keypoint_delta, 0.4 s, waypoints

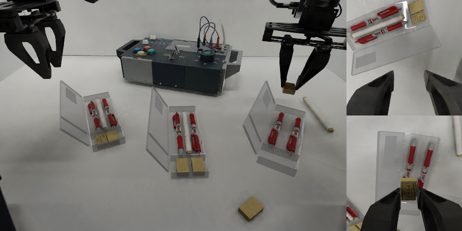R 240 195 380, 0 100 0, 93 0 -38, 21. L -221 139 349, 0 100 1, 4 1 -100, 39. Camera 312, 0 59 81, 100 0 0

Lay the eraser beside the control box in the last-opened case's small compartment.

R477528394521501494480500506 L500500500500500505500500496
